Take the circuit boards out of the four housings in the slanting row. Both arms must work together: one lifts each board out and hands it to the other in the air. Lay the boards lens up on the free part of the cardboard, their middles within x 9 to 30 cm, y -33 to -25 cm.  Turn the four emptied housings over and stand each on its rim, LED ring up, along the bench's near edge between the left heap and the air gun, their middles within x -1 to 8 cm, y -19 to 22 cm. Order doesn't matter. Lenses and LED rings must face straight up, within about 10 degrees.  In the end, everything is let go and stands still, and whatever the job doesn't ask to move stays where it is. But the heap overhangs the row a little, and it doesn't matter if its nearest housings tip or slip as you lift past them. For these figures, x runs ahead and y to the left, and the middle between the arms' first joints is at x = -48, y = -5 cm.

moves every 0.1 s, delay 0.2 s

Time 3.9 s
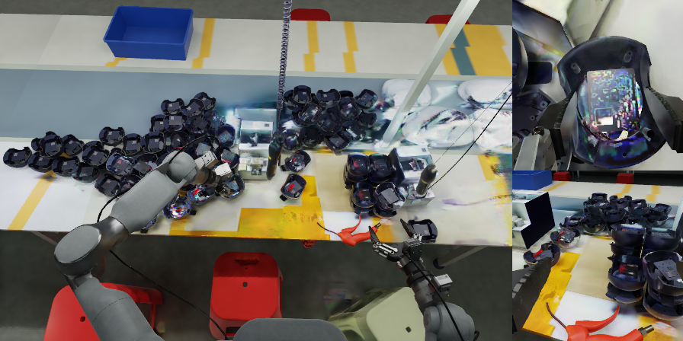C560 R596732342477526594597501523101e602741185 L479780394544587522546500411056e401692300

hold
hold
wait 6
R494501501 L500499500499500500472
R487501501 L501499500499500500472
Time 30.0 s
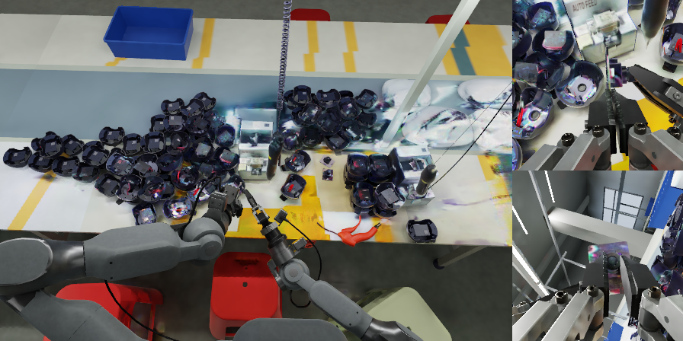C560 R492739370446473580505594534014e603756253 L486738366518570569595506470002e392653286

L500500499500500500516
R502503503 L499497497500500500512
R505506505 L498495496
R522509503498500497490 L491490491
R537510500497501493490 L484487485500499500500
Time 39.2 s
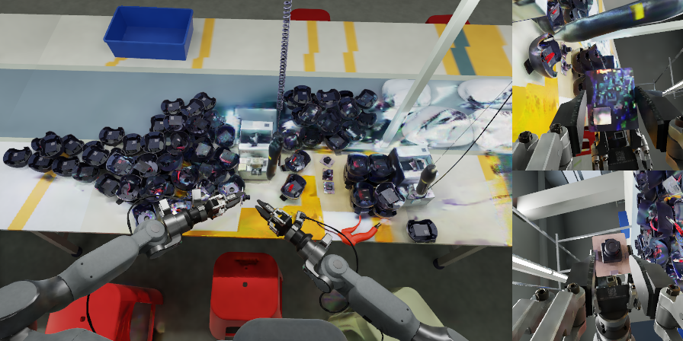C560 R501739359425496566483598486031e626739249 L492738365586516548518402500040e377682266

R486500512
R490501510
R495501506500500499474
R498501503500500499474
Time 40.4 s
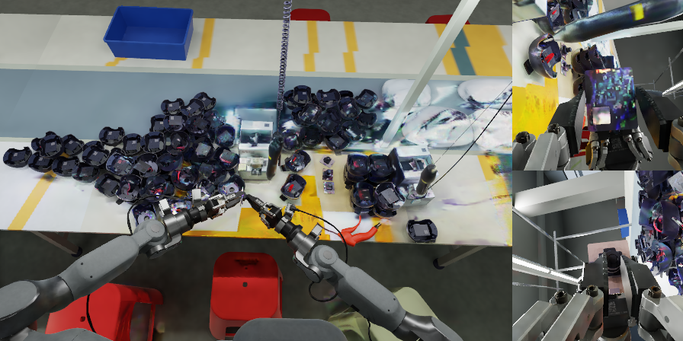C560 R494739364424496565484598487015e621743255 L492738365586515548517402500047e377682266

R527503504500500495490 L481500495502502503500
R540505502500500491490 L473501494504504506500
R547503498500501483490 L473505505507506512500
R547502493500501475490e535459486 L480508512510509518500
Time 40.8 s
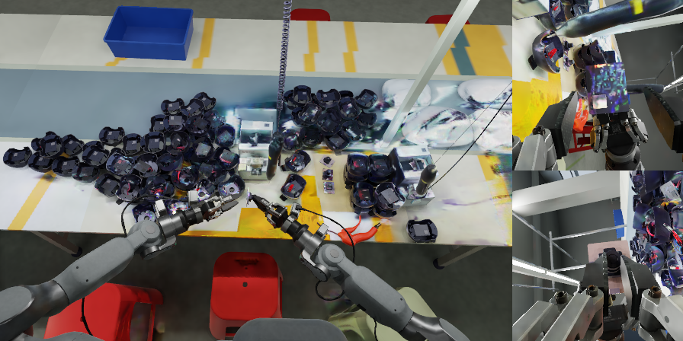C560 R501741365423500564489598486015e625739253 L488738362588517545521402498055e376681263

R546496491501500473490e532457487 L488508519511511520500
R546495491501500474490 L492507523512511520500
R547498494501500474490 L496509524512511520462e508499523
R547499497501499473490 L497509523511511520462e510498524
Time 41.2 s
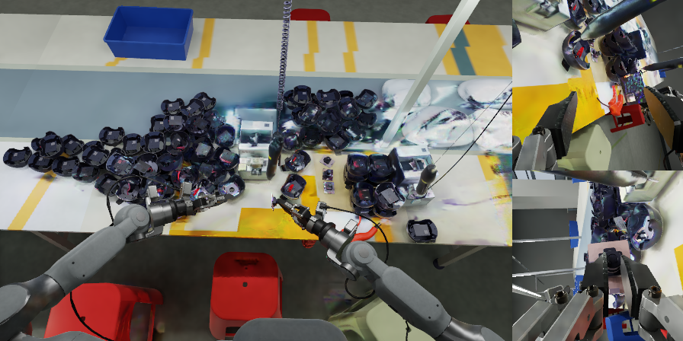C560 R521745363429529565524596484015e639722248 L481743365587535535543412480055e377679265

R547500503501499473490 L500510521511511520473
R547499508501500473490 L500511520512512520491
R546501513501500473490 L501512518511512520500
R544501518501500473490e496504513 L501514517511512520500
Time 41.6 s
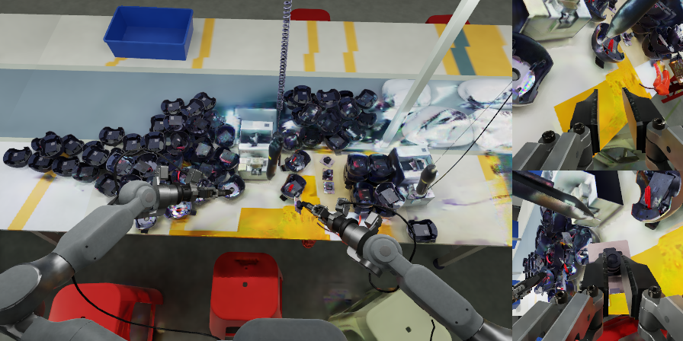C560 R542748362446555564560578484015e646708247 L481749373579555528562434457019e381677275

R542507522501501473490e492513520 L502516515511512520500
R539508525501500474490 L503517513510512520500e519479526
R533520524500500474490 L504518511511512521500e521476525
R529528524500501474490 L503518510511512521500
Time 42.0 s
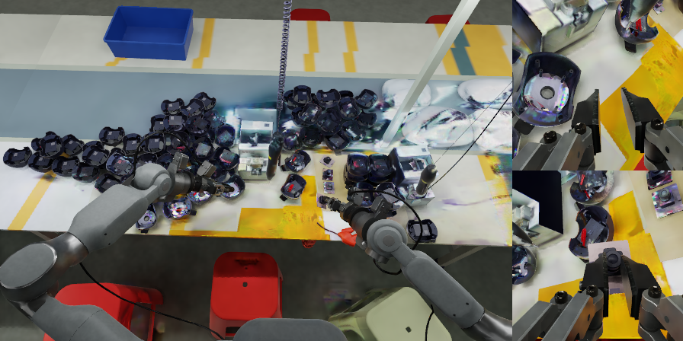C560 R561751369473572564587547484015e644709253 L481756379564572525567462436018e387673286

R518538518499500475490 L504518506510511518500
R513540517499500476490 L504518505509510516500
R505538511498500485490 L504518504505506511500e519485517
R502533509499500493490 L506517504502503506500e518486516
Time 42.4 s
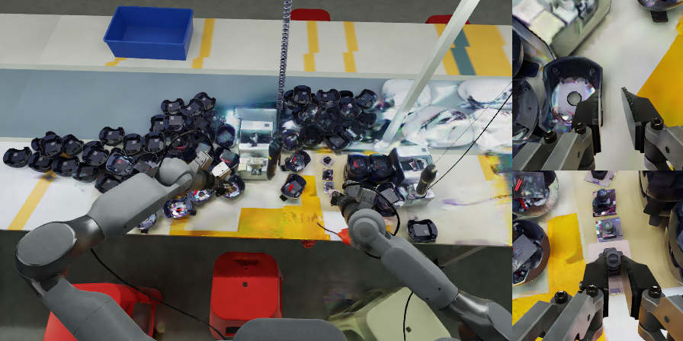C560 R573764378503576565598510483015e638716265 L483763384546584529562493422018e395666295

R503521506500501497490 L500513504501501503500
R501515501 L498508503
R500505501e502494503 L498504501
Re503493503 L499503500e504494502
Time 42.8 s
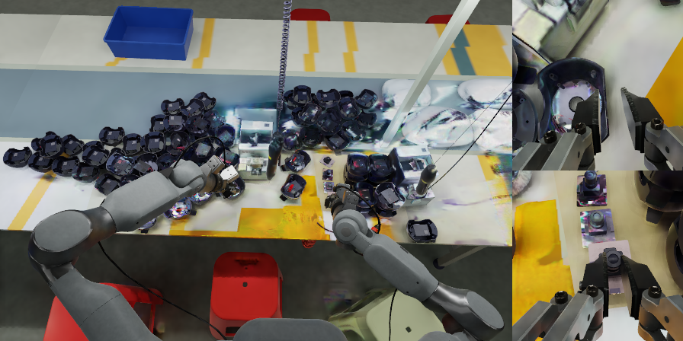C560 R574775382511576564599500483015e633720270 L485768385541586530559500419018e401663300

R501498501 L499502500e504493502
L497501501
L498500501
hold
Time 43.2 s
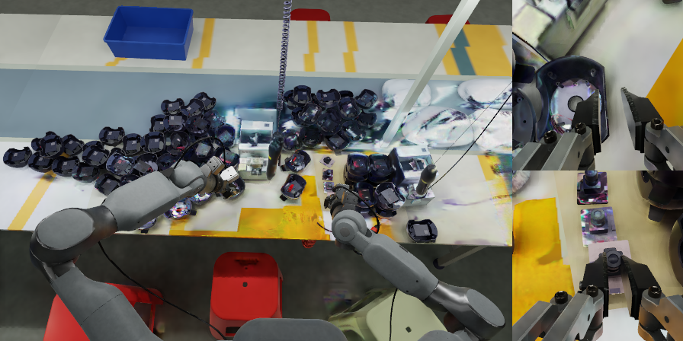C560 R574776382511576564599500483015e633719270 L485769385541586529559500419018e402662300

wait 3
R500505500 L501505503
R500511500 L504510504
R500515499 L507516504
R499516498 L509519505e515502513
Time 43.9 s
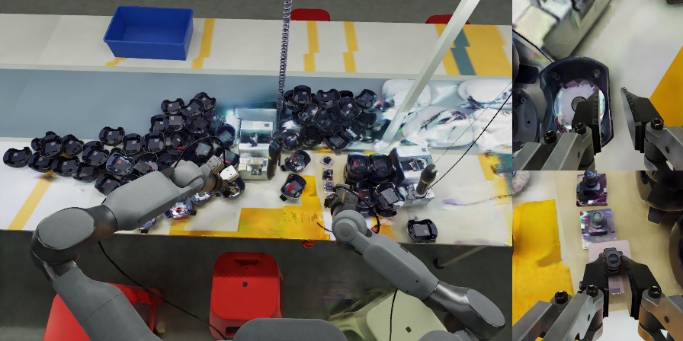C560 R574776382511576564598500483015e633719270 L485770386541586530559500419018e403662301

R499513499 L508517505e515501513
R499510499 L504516503
R499506499499499500518e501496502 L502511502
R499504499499499500518e502495503 L503508500
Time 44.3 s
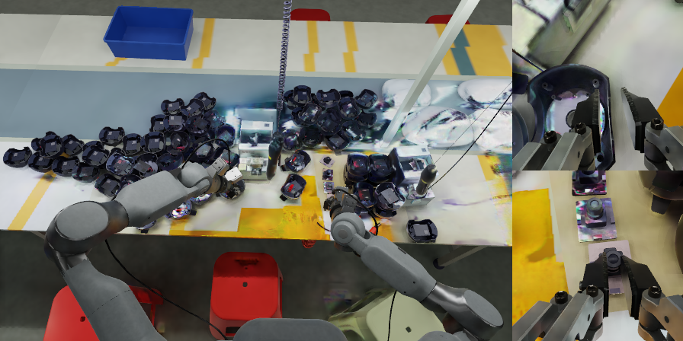C560 R574781382512576564598500482015e633720270 L488776388541586530559500419018e407663305

R501501500500500500514 L502504500
R500500500500500500505 L501502499e504497502
R499501499 Le503496502
hold
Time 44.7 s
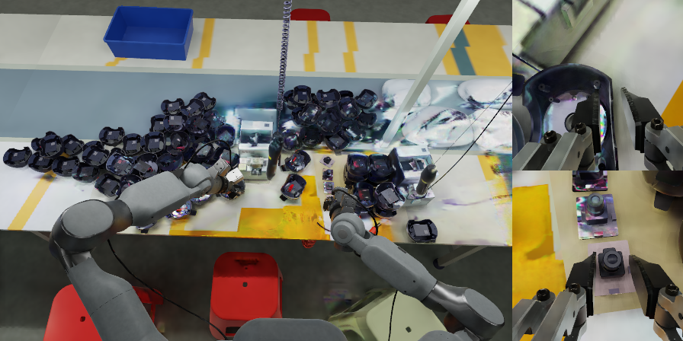C560 R574782382511576564599500483031e633719270 L489779389541586530559500419018e409664307

hold
hold
hold
R499496499 L502500499500500500482
R499491498 L502500499500500500482
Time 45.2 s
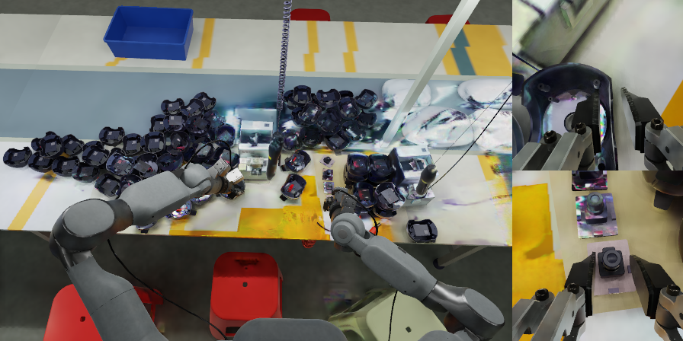C560 R574782382511576564599500483032e634719270 L489779389541586530559500419018e409664307

R499476495501500502500 L501500499500500500491
R500464492502499504500
R499456488505497513500 L500496500e504492501
R498456485507495520500 L500491499e504488500
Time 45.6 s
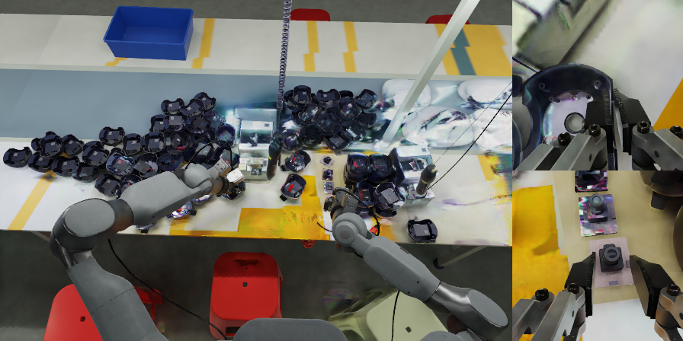C560 R574777380510577563599501483032e636716268 L489779389541586530559500419005e410663307

R502458480507496522500 L501475499
R498461477506495523500 L501462498499500498496
R490466476507495522540 L502458500497496487496
R482472475507495522540 L501462501494492477496
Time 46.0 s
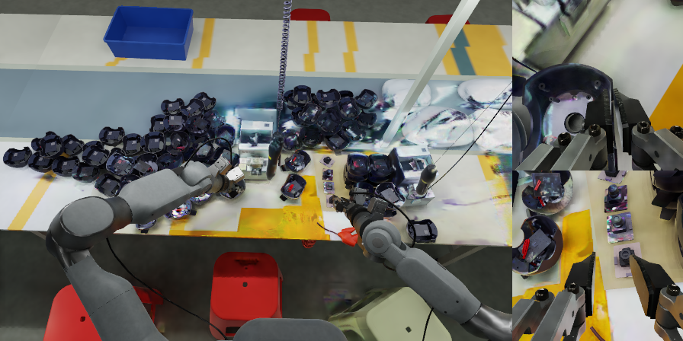C560 R572759373483570570594532492032e646703252 L489773387541587529559499419005e409659305

R470483474506494523540 L499469498492491475496
R467489477506495522538 L501471496492491475496
R463498477505495522526 L505472491492491474496
R461500479505495523514 L505475488492491474496
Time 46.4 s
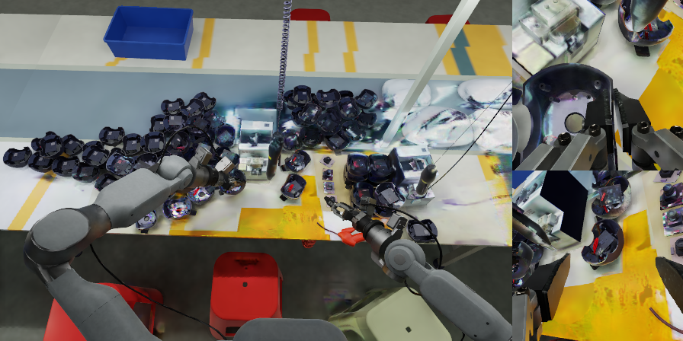C560 R562747364456550574578563504079e651690238 L491757386563573526562472427005e400661298

R460503481505495523500 L508477484492492474496e476528478
R461505483505495523500 L509477483492492474496e479529478
R461506484505495523500e489548504 L509477482491492473496
R461506486505495523500e484557502 L510479481491492474496
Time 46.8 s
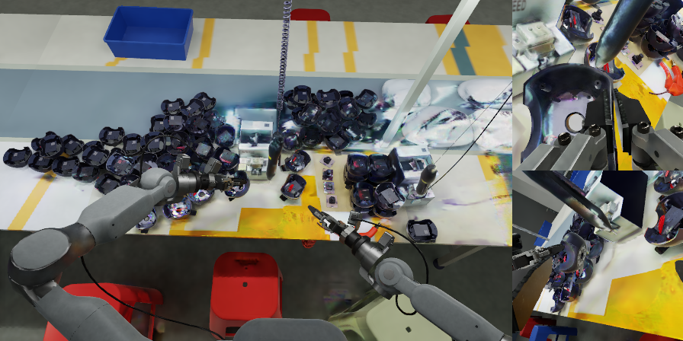C560 R544744356436524573551584517099e650695238 L494746381583548529554442439005e390669289

R462503491505495523500 L510481480491492475496
R462502495505496523500 L511480478492493474496
R464502499505496521500 L510481479492493475496e491525484
R467502502504496518500 L509484480492493477496e493525486
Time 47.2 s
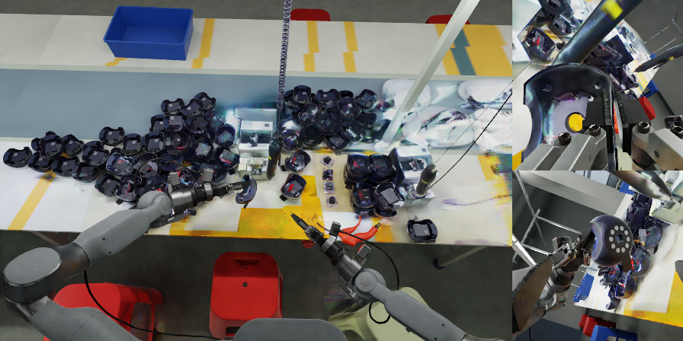C560 R526743351427493568517594529099e643716241 L498736375592517536533418454005e385678282

R476500508503498511500 L508485483494495482496
R481499510502499506500e478526505 L508489484495497488496
R490497508e487515501 L505490490498498493496
R497498506 L503493492499500497497
